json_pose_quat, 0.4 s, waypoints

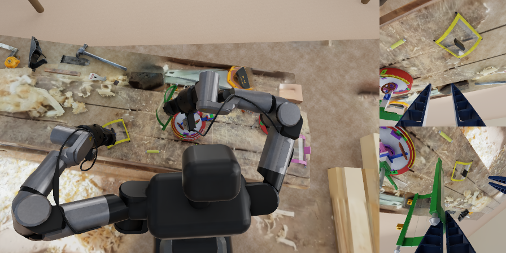R 372 102 327, 17 51 -84, -49 78 37, 3. L 307 357 221, 31 -15 -94, 50 87 3, 32. Camera -14 33 1271, 30 -2 -95, -5 -100 1
{"right": {"position": [0.372, 0.102, 0.327], "rotation": [0.152, -0.227, 0.932, 0.238], "gripper": 0.003}, "left": {"position": [0.307, 0.357, 0.221], "rotation": [0.172, 0.257, 0.950, -0.033], "gripper": 0.032}}

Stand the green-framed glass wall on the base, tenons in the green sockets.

{"right": {"position": [0.354, 0.087, 0.232], "rotation": [0.164, -0.319, 0.931, 0.063], "gripper": 0.000}, "left": {"rotation": [0.171, 0.257, 0.950, -0.033]}}
